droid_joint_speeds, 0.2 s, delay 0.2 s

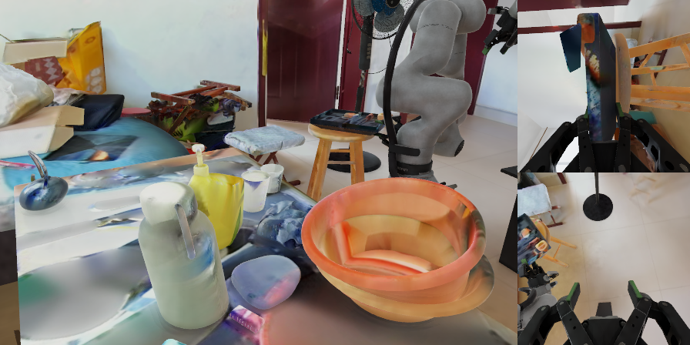R joints -4 -63 -7 -161 -2 127 -4, 349 -363 356, 48 0 -88, -3 -100 -1, 91. L joints -49 37 -7 -136 102 86 -80, 461 81 59, 92 40 2, 2 2 -100, 50. Camera -923 1180 564, 85 -35 -39, -37 -93 0

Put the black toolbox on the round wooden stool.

[0.00, 0.00, 0.00, 0.00, 0.00, 0.00, 0.00, 0.00, 0.01, 0.01, 0.00, 0.00, 0.01, -0.01, 0.01, 0.90]
